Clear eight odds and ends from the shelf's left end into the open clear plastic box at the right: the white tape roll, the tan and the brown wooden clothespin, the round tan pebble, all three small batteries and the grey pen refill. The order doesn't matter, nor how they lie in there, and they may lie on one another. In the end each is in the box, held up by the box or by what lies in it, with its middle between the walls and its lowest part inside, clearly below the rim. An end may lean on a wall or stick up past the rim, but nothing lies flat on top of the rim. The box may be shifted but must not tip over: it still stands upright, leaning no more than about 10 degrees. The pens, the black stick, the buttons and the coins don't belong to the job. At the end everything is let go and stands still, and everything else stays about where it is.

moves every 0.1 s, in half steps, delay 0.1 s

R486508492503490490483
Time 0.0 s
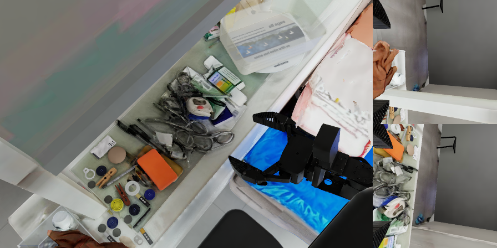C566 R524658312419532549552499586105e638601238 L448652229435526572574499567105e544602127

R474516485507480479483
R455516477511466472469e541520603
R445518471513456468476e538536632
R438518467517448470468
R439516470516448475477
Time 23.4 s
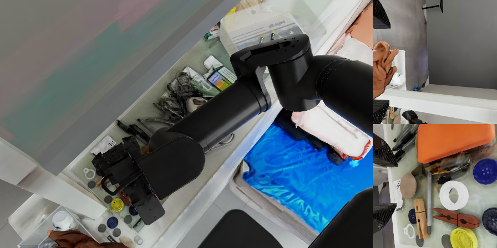C566 R452687314466580549417500444058e548620324 L448652229435526572574499567105e544602127

R499530502
R501524503
R500516500
R501512498
R499506497500500500491
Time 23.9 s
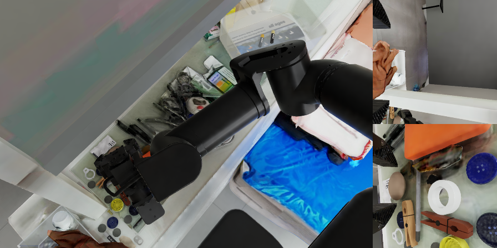C566 R452692315467580549417500444058e548621323 L448652229435526572574499567105e544602127

R501502498500500500491
R501500498500500500460
R501500498500500500460
R501500498500500500460
R501500498500500500460
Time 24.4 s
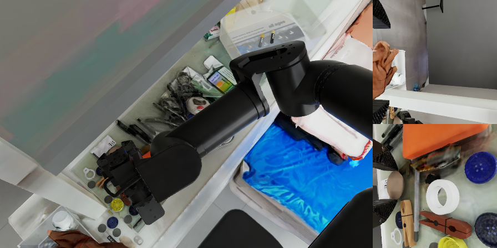C566 R452692315467580549417500444045e548621323 L448652229435526572574499567105e544602127

R499500497500500500460
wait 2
R502484501
R504466500
R503452502
R503450504
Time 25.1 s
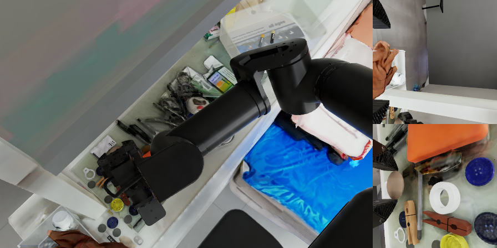C566 R453687314467581549417501444045e550620325 L448652229435526572574499567105e544602127

R526458510500500500490
R552466518499500497490
R586472530501500494490
R608470536501500494490
R623466546501500494490
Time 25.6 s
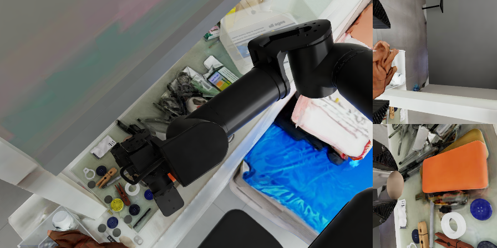C566 R469679320470581550417504444045e562614332 L448652229435526572574499567105e544602127

R624460553502500492490
R622452561502500492490
R617446566502500492490
R610442573504500493490
R607442576503500495490
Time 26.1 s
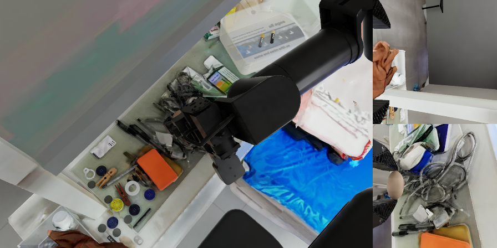C566 R503667336477583550418511444045e594597338 L448652229435526572574499567105e544602127

R607448583502504497490
R608452590502508497490
R606462596502514501490
R603466602502520505490
R604476604500524504490
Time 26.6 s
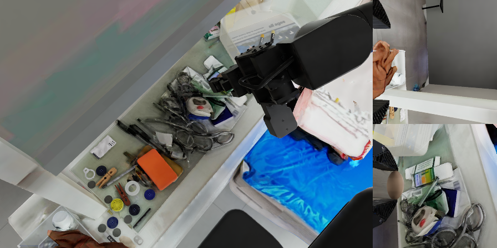C566 R527658356481584551414510451045e617577332 L448652229435526572574499567105e544602127

R603482611499524506490
R601488614499524506490e541432456
R602492617500526504490e525440468
R597508617501524503490
R593522616500524504490
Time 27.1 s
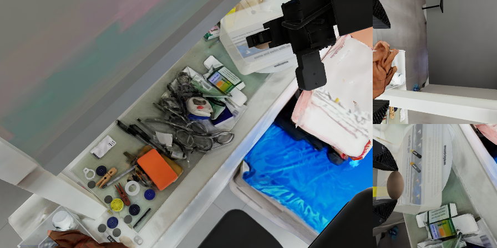C566 R550657383486583553405504469045e628565323 L448652229435526572574499567105e544602127

R580544607498524503490
R569560598498522503490
R539572570498514503490
R523572552500510500490
R503562527
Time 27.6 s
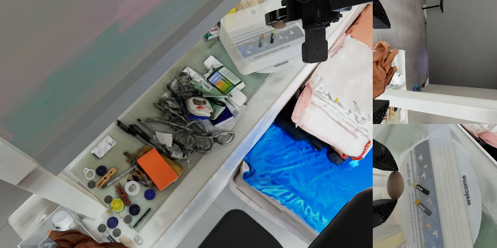C566 R563672405492583554401501484045e625569327 L448652229435526572574499567105e544602127

R498548515
R501524507499500502515
R503510504499500502515
R503500504500502500513
R502500501500502500506
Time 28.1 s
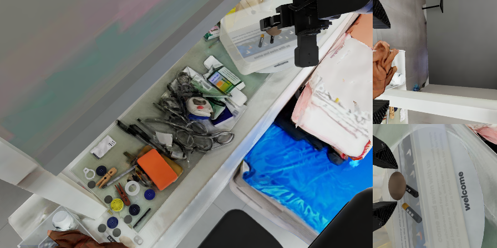C566 R563677407492584554401501484057e623573329 L448652229435526572574499567105e544602127

hold
hold
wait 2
R503484495
R504468489
R500440475496504507500
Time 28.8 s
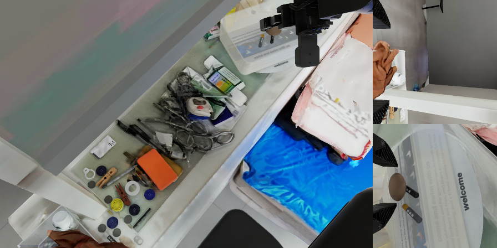C566 R564675405492584554401500485058e625570327 L448652229435526572574499567105e544602127

R491422458491508516500
R472420436482518529500
R453428416472524537500
R436448409469526540500
R430462408467528539500e512472479
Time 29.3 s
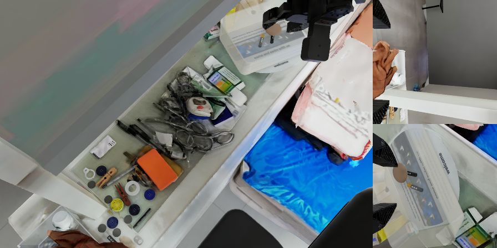C566 R556658387478590538404473506058e631561320 L448652229435526572574499567105e544602127

R422482401464528535500e503482490
R421492403464526532500
R418502401459526532495
R417504403457528531495
R414508404457526528494
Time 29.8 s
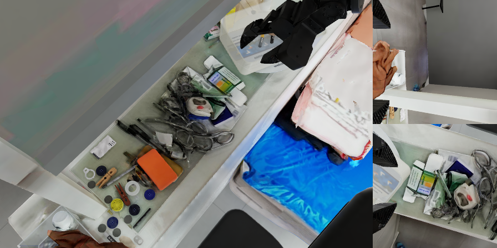C566 R533657360455588512425455548055e630562320 L448652229435526572574499567105e544602127

R415512402455526527500
R412518403461524520495e474526534
R412524403467520514500e463534541
R408530394470514508500
R409536396472514505500
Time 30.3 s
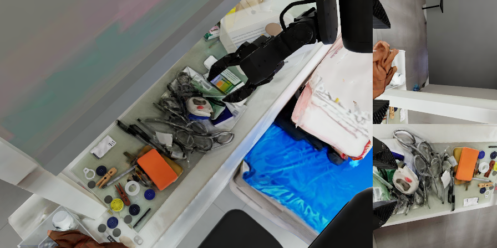C566 R514662338444583496443464574050e623571327 L448652229435526572574499567105e544602127

R404538398474514506500
R404540401475514504500
R405540403475514504500
R404540405475516504500
R404540409474516501500
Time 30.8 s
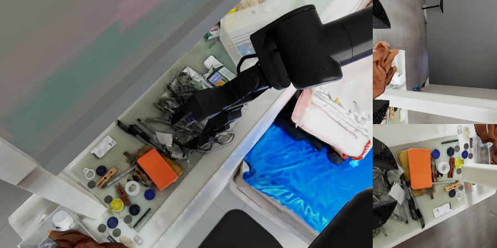C566 R488674311439578485457484589050e603594336 L448652229435526572574499567105e544602127

R403538407474514501500e408612492
R408532419476514502500e418606479
R418530422474514501500
R435522445487508499500
R447514459
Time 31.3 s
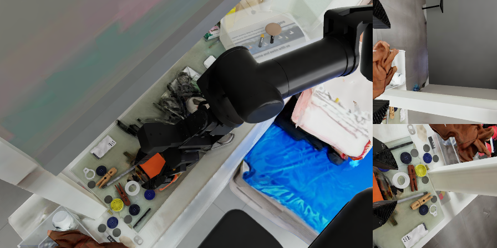C566 R468682292437575478466499594050e585613335 L448652229435526572574499567105e544602127

R472506480
R490500494
R497500505
R497500505
R498500503
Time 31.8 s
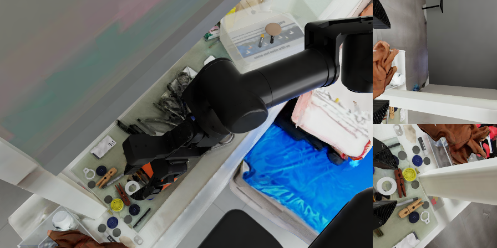C566 R466682291437575478466499594050e580617333 L448652229435526572574499567105e544602127

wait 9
R494510499
R489520496
R490530494
R492536493
R498534495
R503528495
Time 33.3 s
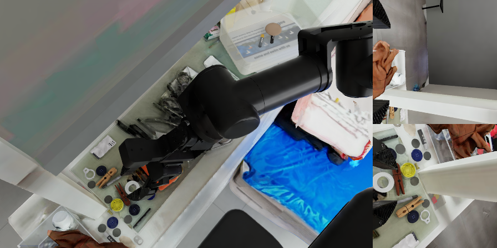C566 R463689291437574479467499594049e578619331 L448652229435526572574499567105e544602127

R502518497
R504512497
R502506497497500501489
R504504497498502499489
R505504498498502499460
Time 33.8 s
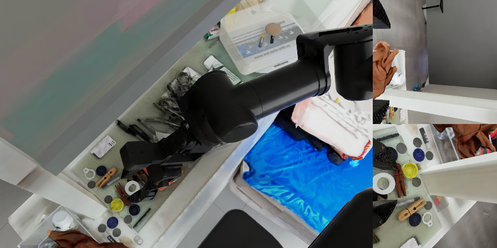C566 R463691290437574478467499594042e578620331 L448652229435526572574499567105e544602127

R503502499500500500460
R501502498500500500467
R503502499500500500467
R504502497498500499467
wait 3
R504482500
R504464500
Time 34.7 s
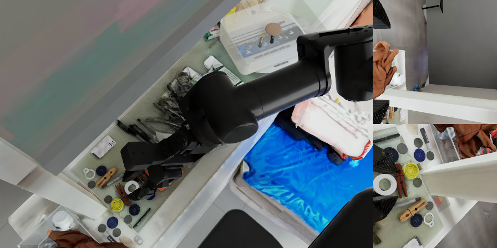C566 R464689290437575478467501594034e579619331 L448652229435526572574499567105e544602127

R503452504
R503450506504498500490
R527458522507498499490
R546462537508500498490
R578470562511500492490
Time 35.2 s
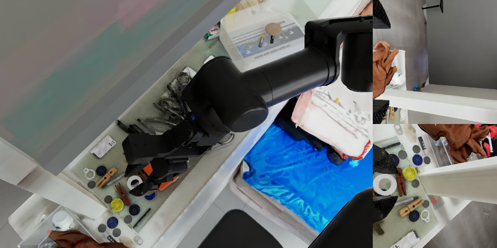C566 R471680295439577480467498594034e586611334 L448652229435526572574499567105e544602127

R593466575513498493490
R601460589516498493490e599422512
R602454592516498493490e598414502
R600448591517500491490
R600448595517500491490
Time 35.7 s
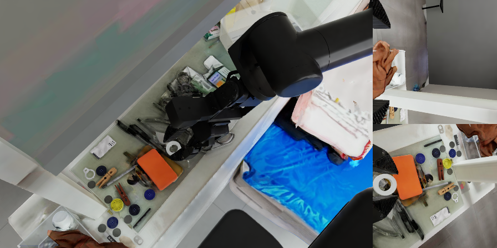C566 R495671315445583488465490593034e605593336 L448652229435526572574499567105e544602127

R597446593516498493490
R597446600517498491490
R595452597509510491490
R591456599503524495490
R591466599493542496490
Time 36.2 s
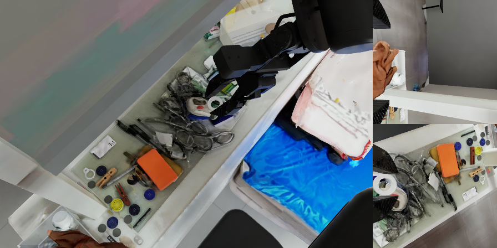C566 R521658340451587498474487596034e623564327 L448652229435526572574499567105e544602127

R591472599485556498490e528414449
R587478602483562502490e520428456
R592484606483562502490
R591494604482560504490
R589496607483560506490
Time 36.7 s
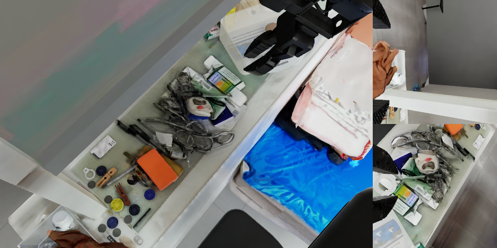C566 R542653364450586510527504596034e629552318 L448652229435526572574499567105e544602127

R585508605482562508490
R583518606482562508490
R570544599481558510490
R559566591481556513490e484536532
R538580563486540508490e481542538
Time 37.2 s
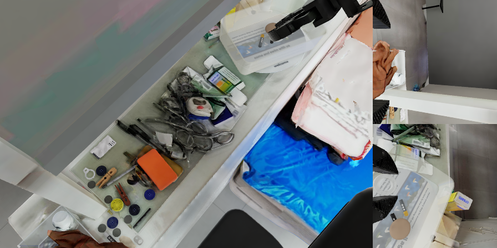C566 R557660387449583521566523571034e629555319 L448652229435526572574499567105e544602127

R529586539492524502490
R508568518495512502490
R504552509
R499524506500500500514
R502512501500500500514
